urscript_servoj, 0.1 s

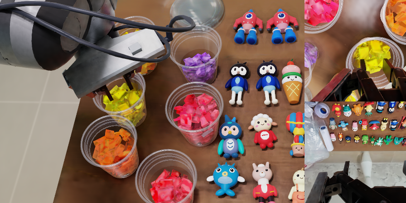R joints -2 -64 -8 -160 -5 126 -6, 346 -365 401, 48 -2 -88, 0 100 -2, 88. L joints 12 2 -19 -149 2 152 -44, 437 251 91, 1 0 -100, -58 82 0, 34. Camera 9 -16 754, 50 25 -83, 14 -97 -21
servoj([-0.0425, -1.1158, -0.1373, -2.7882, -0.0888, 2.1910, -0.1106]) # right
rq_move(1) # right
servoj([0.2145, 0.0327, -0.3280, -2.6042, 0.0369, 2.6480, -0.7641]) # left
rq_move(156) # left

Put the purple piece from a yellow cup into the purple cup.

rq_move(0) # right
servoj([0.2134, -0.0359, -0.3322, -2.5779, -0.0086, 2.5564, -0.7393]) # left
rq_move(154) # left
